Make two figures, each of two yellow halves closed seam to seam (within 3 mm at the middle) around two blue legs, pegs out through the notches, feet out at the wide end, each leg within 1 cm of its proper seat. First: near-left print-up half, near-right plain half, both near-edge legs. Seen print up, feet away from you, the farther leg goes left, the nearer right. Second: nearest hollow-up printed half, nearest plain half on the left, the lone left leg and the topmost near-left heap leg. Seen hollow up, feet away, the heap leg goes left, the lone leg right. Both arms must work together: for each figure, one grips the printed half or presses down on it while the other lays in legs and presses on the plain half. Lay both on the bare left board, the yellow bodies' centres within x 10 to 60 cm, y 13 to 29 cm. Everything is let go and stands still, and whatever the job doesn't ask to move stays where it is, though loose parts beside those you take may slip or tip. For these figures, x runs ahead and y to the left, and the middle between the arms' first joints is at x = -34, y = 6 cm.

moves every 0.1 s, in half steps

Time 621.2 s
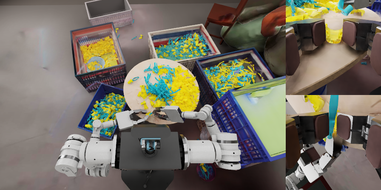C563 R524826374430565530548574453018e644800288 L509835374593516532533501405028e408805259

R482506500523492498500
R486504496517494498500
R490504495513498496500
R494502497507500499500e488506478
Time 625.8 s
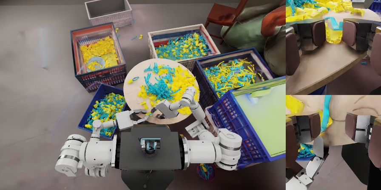C563 R526825371466593516568536436050e612785335 L509835374593516532533500405028e407805259

R487490501498528480500
R487488501504530483500e441454539
R487492498501530483500e450450540
R491496502499528484500
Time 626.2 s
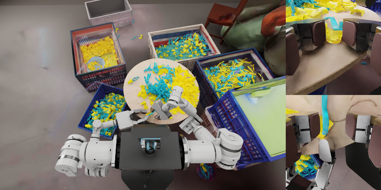C563 R524823371483596521555527421050e598776344 L509835374593516532533500405028e407805259

R486502499494528481500
R482506495488530478500e426438529
R479508495486530478500e429428532
R484510501486528475500
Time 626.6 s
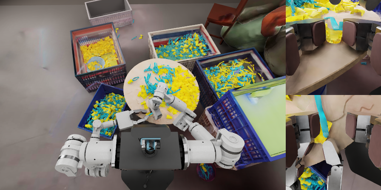C563 R521825371503599514539512409050e584763349 L509835374593516532533500405028e407805259

R485510498486526478500
R485510498488524481500
R496510504494516487500
R504506510498510491500
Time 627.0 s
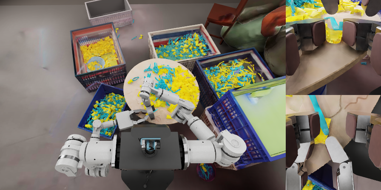C563 R518828370515599505526501404050e577746355 L509835374593516532533500405028e407805259

R501508504499504496500
R503506506
hold
hold
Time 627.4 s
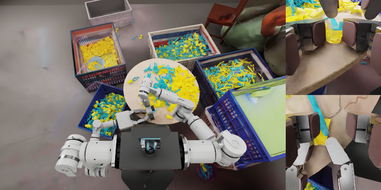C563 R518829370517598505525500403050e577744356 L509835374593516532533500405028e407805259

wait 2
R498504504
R495508507
R498512504
R499514501
